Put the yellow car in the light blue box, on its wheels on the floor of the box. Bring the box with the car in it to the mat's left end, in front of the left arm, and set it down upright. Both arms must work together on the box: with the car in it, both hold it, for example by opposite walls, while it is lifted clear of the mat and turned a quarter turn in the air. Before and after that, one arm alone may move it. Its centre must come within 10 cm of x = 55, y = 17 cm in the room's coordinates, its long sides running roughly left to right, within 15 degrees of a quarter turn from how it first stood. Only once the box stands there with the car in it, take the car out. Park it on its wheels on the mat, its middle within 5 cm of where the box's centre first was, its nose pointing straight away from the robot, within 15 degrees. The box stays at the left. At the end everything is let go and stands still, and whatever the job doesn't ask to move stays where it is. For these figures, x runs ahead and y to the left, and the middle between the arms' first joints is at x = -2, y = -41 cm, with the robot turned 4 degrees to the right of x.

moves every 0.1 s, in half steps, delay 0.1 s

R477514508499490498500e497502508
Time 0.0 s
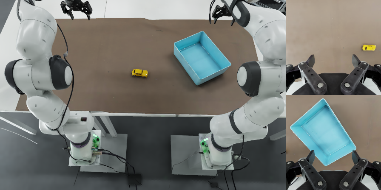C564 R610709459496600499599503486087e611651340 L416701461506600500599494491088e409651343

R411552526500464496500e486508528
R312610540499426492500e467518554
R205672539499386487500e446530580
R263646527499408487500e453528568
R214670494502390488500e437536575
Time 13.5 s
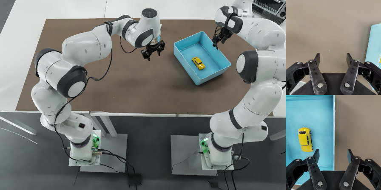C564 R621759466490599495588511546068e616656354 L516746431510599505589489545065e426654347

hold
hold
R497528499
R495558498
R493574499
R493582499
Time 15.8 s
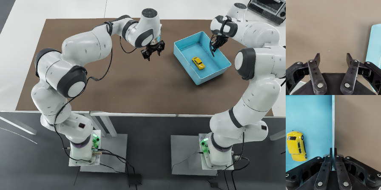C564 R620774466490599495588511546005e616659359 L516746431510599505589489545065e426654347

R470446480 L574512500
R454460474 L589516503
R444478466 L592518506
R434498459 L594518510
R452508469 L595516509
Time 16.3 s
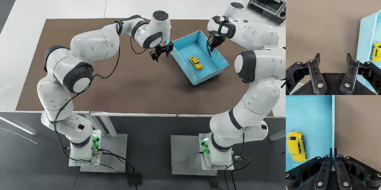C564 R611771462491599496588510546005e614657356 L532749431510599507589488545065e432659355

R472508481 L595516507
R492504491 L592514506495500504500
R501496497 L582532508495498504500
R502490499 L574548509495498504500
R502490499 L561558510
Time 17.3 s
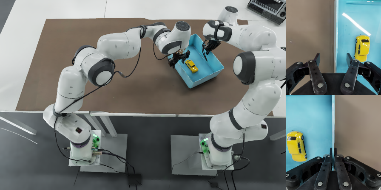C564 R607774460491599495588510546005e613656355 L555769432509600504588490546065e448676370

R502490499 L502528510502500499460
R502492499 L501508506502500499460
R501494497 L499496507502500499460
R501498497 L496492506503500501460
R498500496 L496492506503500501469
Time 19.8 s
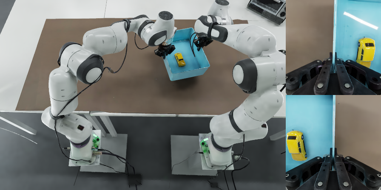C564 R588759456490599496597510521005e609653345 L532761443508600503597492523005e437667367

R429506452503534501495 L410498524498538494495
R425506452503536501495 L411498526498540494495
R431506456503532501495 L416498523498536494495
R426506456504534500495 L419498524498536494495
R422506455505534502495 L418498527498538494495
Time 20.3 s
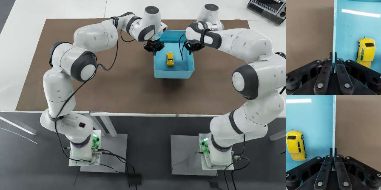C564 R572759448490600499599510495005e606651340 L515761451508600500600492496005e429664367

R426506456505532502495 L423496525498536494495
R422504455505534502495 L425496524498536494495
R420504456503534501495 L425496524496536495495
R420504456503532501495 L427494523496536495495
R417502460503532501495 L428494525496536495495
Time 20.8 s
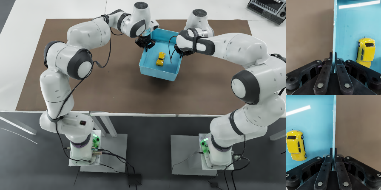C564 R558760442490600501596510473005e604650337 L503762457508600499596492474005e425664368

R417502460504534500495 L431494526496536495495
R418502462504534500495 L433494527498536494495
R417502464506534498495 L437494530498536494495
R417502469506532498495 L439494531498536494495
R416502471506532498495 L440494533496536495495
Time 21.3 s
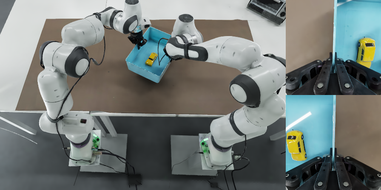C564 R541759435490599503586510451005e601650336 L491762463507600496587492452005e421663369

R413504477504530498495 L440494533496534495495
R411506480504530498495 L440496537496534495495
R408508483504530498495 L439500540496534495495
R404512485502530499495 L440502542496536495495
R400514487501530497495 L442504543496536495495
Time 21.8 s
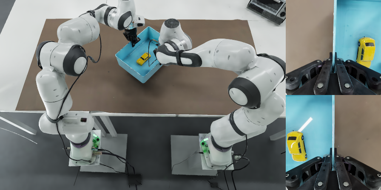C564 R524758429491599507573511433005e598651336 L482760466506600494575492434005e419664370

R401514488499530498495 L443506544498536494495
R399514489499532498495 L446506545498536496495
R397514488499532498495 L447506545498536496495
R401514488497532499495 L451504543499534498495
R425512493497522499495 L463504536499526498495
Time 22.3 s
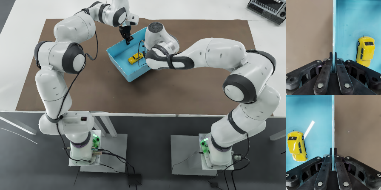C564 R507758425493599509558512419005e594653342 L473760471505600492559490420005e416665372

R433512496497516499495 L463504531499520498495
R440512498498514496495 L464504529500516496495
R440512498498512496495 L464502527500516496495
R442514497499510498495 L463502525501514497495
R448514496499508498495 L466502521501512497495
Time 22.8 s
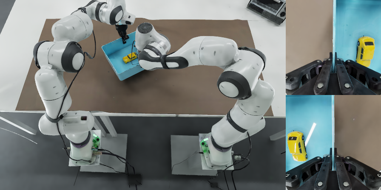C564 R496758425494599509549511413005e590656348 L467761473504599491550490414005e414666374

R457514497499508498495 L472502521501510497495
R461514495499508498495 L476502519501510497495
R463514494499506498495 L478502518501510497495
R463514494499506498495 L478502518501510497495
R463514496499506498495 L478502518501510497495
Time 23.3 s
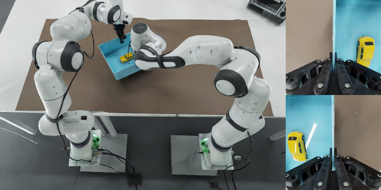C564 R492758425494599509546511412005e588658350 L464761474503599490548490413005e413666374

R468514496 L479500518501508497495
R474514496 L484500518501508497495
R479514496 L487500516501506497495
R481514497 L489500516501506497495
R483514496 L489500516501506497495
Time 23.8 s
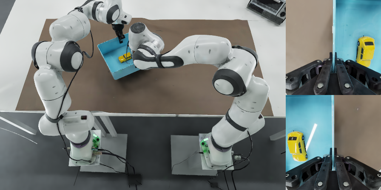C564 R489758425494599509545511411005e586659351 L463761474503599490546490412005e413666374

R483514496 L491500515501506497495
R483514496 L491500515501506497495
R483514496 L491500515501506497495
R483514496 L491500515501506497495
R486514497 L491500515501504497495
R490514498 L493500514
R496512495 L499500513
R500510496 L503500512
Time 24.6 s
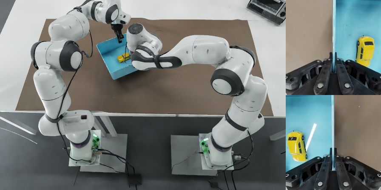C564 R487759425494599510544511411005e585660352 L461761475503599490545490411005e412666374

R504506494 L505496511
R504506494 L507496510
R504504494 L507494510
R504504494 L507494510
R504504494 L507496510
R504506494 L505496511
R504506494 L505496511
R504506494 L505496511
R504506494 L505496511
R504504494499498498540 L505496511
R503504492499498498540 L504496509
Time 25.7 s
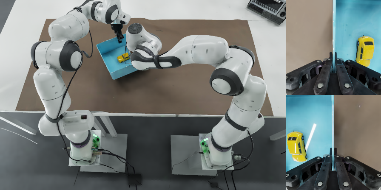C564 R487759425495599509544511411005e585660353 L461761475503599490545490411005e412666374

R503504492499498498540 L503496507
R498502496500498500540 L507496501
R498470496501498502540 L502498495
R499440498502500504528 L498498490
R502424499502500504515 L494498485
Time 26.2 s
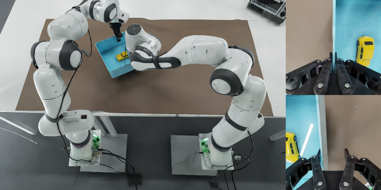C564 R488759423497600508544509411061e585660352 L458761478504600491546491412005e411667375

R513410499502494504500 L469498485
R520408496500488504500 L446498482
R526414495498482505500 L431498477
R533438501496472506500 L421498473
R537462506496466506500 L418498468
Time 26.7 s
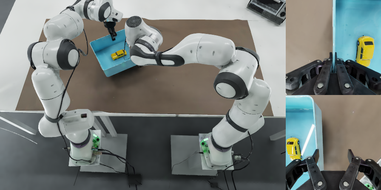C564 R490745423498599510547510412070e587657348 L448761480504600491545490411005e408667375

R539482509496462506500 L421494463
R538498507495460504500 L422492460
R537504504495458504500 L424490461
R533502501496458506500 L428490459
R532500499496458506500 L429490461
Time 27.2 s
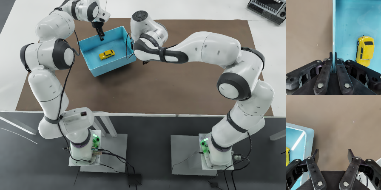C564 R496743425497600507566507425070e590656346 L428762481502600490544491411005e403665373

R533498501496458506500 L431492462499500494495
R531498502499458507500 L432492464501500493495
R531498502499458507500 L432492464501500493495
R530500500499458507500 L433492466501500493495
R530500500499458507500 L435492465499500494495
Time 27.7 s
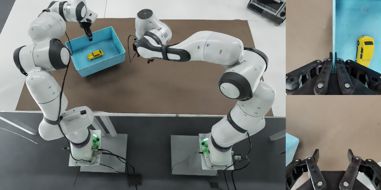C564 R501744427497600504582505443070e591655346 L409762480502600490544491411005e399664371

R531500502499460507500 L435492467499500494495
R529498502499460507500 L436492469499500494495
R529498502499460507500 L437490471501500493495
R529498502499458507500 L438488472501500493495
R531500502499458507500 L437486475501498493495
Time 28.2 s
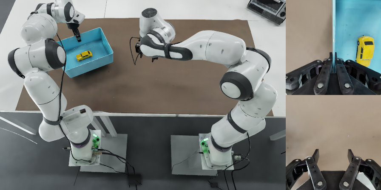C564 R506745428497600502593503464070e593655345 L390763479501599490544490411005e394664370

R531500502501458506500 L438486479501498493495
R531500502501460506500 L440486482501500493495
R531498502501460506500 L439486485501500493495
R531498502499460507500 L440488487500500491495
R531498502499458507500 L439492490500500491495
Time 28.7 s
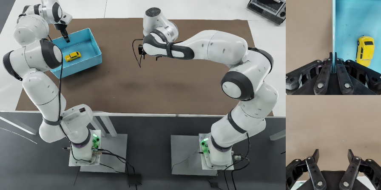C564 R511747429498600500599502488070e594654345 L371762477501600491544492411005e390664369

R531498502501458506500 L440498491498500490495
R533498501501460506500 L440500493498500490495
R533500501501458506500 L452524495498500490495
R535500500501456506500 L463546496498500490495
R531500502501460506500 L479558496499500492495
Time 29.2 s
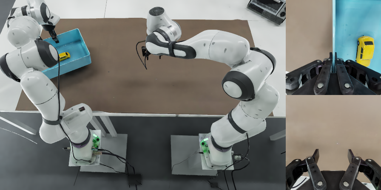C564 R516748431499600499599501513070e595654344 L354763476501600491545492411005e385666370

R531498502501462506500 L498560501499502492495
R531498502501462506500 L512556503501502493495
R532498504501460506500 L521536504502502495540
R532500504501458506500 L523518503501502497540
R534500503501458506518 L522502499501502497540
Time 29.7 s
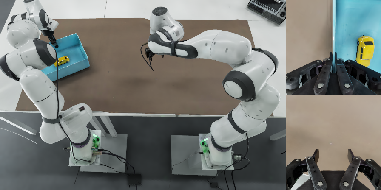C564 R521749432501600499593500536070e596653344 L349774476504599490545489411012e381671373

R534500503501460506518 L523496499501502497540
R537500506502454506518 L522468499501502497540
R543500508502450506505 L522442499499502498540
R535498505503462507500 L524446496499502498529
R535500506503466507500 L519438494504502498517
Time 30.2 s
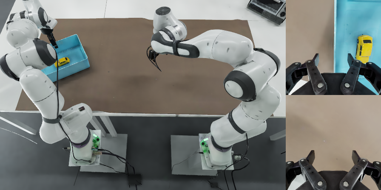C564 R526750433502600498580499560087e597653343 L348770478503600491545491411076e381671373

R534500507503468507500 L517442493507504501500
R532500508503470507500 L514446492509504500500
R528500510504472509500 L512452488509504500500
R523500508504478509500 L514464487506502499500
R523500508504482509500 L511484486506502498500
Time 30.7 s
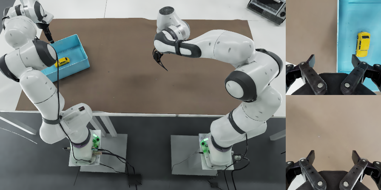C564 R531751434504600497569499572087e598653342 L346759480500600496544497410086e383668371

R523500508506486508500 L511500486
R524500509507488510500 L510510487503502497500
R526500509507488510500 L510512489
R526500509505488511500 L510514493506502498500
R526500509504488509500 L510516493506502498500
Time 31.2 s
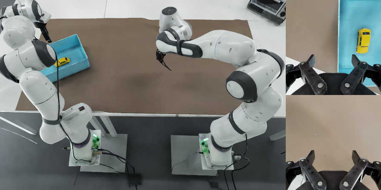C564 R534752435504600498564499577087e599652342 L343757479499600497544498410086e383667369

R521500508504490509500 L512518493506502498500
R514498507505492511500 L516516491
R509496505505494511500 L520516491
R506496504505496511500 L525514491
R505494502505496511500 L525514491
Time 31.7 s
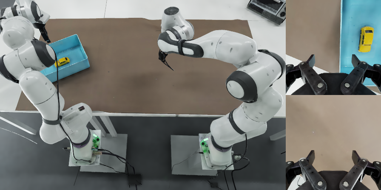C564 R537753436504600498562499579087e599652341 L341757480498600499543500410086e382667369

R505496502505496511500 L525512491
R505496502505496511500 L525512491
R506496504505496511500 L526510489
R506494504504496509500 L524508490
R504494505504496509500 L524506490
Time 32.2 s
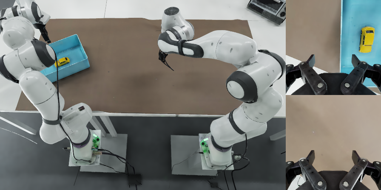C564 R537753435504600498562500579087e599652341 L341758480498600500543500410086e382667369

R506494504505496507500 L524506490
R501496502505496507500 L524506490
R501498502503496507500 L524506490
R501498502503496507500 L524504490
R501498502503496507500 L518500490
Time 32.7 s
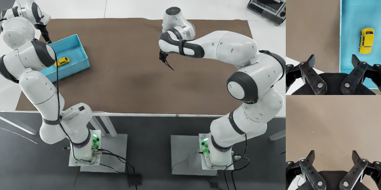C564 R537752436503600498562500579087e600652340 L342759480499600500543500410086e383667369

R501496502503496507500 L509496492
R501496502503496507500 L502496495
R502496504503496507500
R502496504505496507500
R502496504504496505500 L500502504
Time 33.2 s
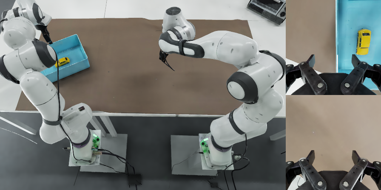C564 R537752435503600498562500579087e600652340 L344759478499600500543500410086e384665367

R501496502502496506500 L501504506
R501496502502496506500 L502502506
R501496502502496506500 L501502506
R501496502502496506500 L500502504
R501496502502496506500 L500502504
R501496502502496506500 L500502504
R501498502504496505500 L500502504
R503498501 L500502504
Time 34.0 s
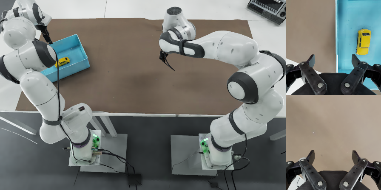C564 R537752436501600499561500579087e600652340 L344759478499600500543500410086e384665367

L500502504
L500502504
L500502504
L500502504
L500502504
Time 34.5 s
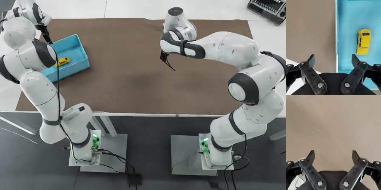C564 R538752436500600500560500580087e600651338 L344759478499600500543500410086e384665367

L500502504
L500502504
L500502504
L512504477
L527504451
L533504435500498500500
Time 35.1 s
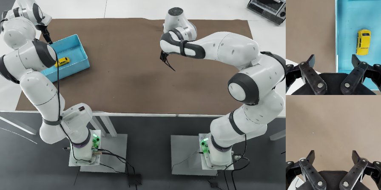C564 R538752436500600500560500580087e600651338 L345760478500600500543500410086e385664366

L540498411
L543492394
L544490385499496503500
L543506383
L540522387
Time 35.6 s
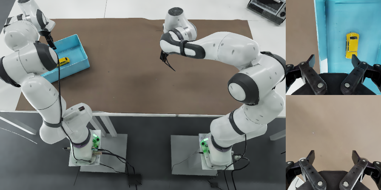C564 R538752436500600500560500580087e600651338 L353761465501600500544499410086e390659359

L535534395
L524556420
L512572442
L505582461
L501590473
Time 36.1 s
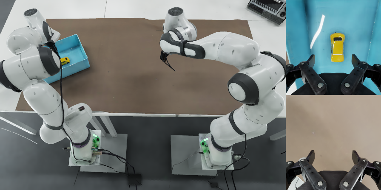C564 R538752436500600500560500580087e600651338 L357771455501600500545500411086e395655353

L497596484
L495582489
L494560492
L492536492
L491514493498500505460
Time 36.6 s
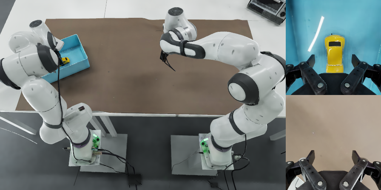C564 R538752436500600500560500580087e600651338 L359786453503600500545499411086e391657357

L491502493499500507460
L491498493499500507460
L492498492499502507460
L492500491499502507460
L492498492499502507460
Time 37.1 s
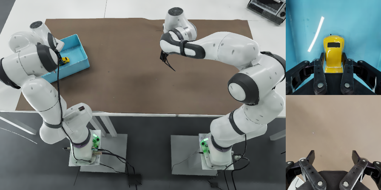C564 R538752436500600500560500580087e600651338 L358787453503600501546499411044e391658358

L492498492499502507460
L492498492499502507460
L492498492499502507460
L492498492499502507490
L494498492498500505490
